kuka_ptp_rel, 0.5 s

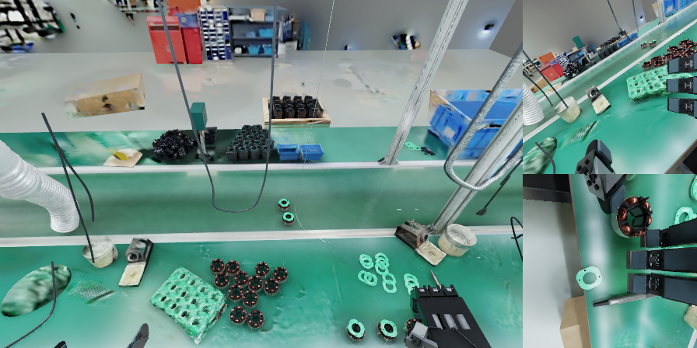R joints 64 -48 -129 -93 99 -72 -73, 274 -436 36, -17 -16 -97, -70 71 0, 32, tips -112 -62 133, -116 -120 130, -76 -119 128, -53 -137 121. L joints -9 -65 -157 134 -116 -81 -16, 218 409 141, 89 29 -35, 30 -95 -3, 114, tips -111 41 144, -161 174 130, -136 197 130, -109 215 122. Torso joints 30. Base. Camera 41 2 819, 75 0 -66, 0 -100 0

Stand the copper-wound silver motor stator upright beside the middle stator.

R: PTP_REL {A1 0.48, A2 -0.24, A3 -0.33, A4 1.26, A5 -0.25, A6 0.10, A7 0.84}
R: GRIP(30.7)
